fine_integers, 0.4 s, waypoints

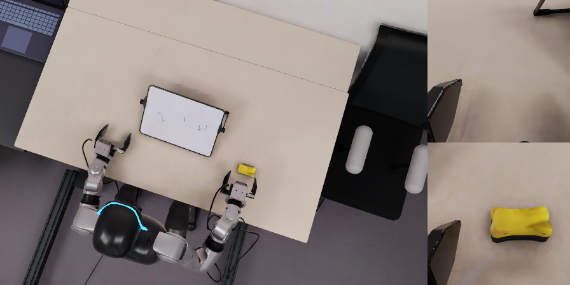R 275 -293 64, 88 -1 -47, 0 -100 3, 86. L 304 197 31, 97 -9 -24, -10 -99 -4, 86. Camera 191 -213 1499, 12 4 -99, 29 -96 0
27461,-29272,6401,26751,268,16074,8590,30363,19747,3078,24458,-1632,19084,8640

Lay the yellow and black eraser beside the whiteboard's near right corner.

27504,-30556,6174,27314,93,15604,8590,30363,19747,3079,24457,-1631,19084,8640
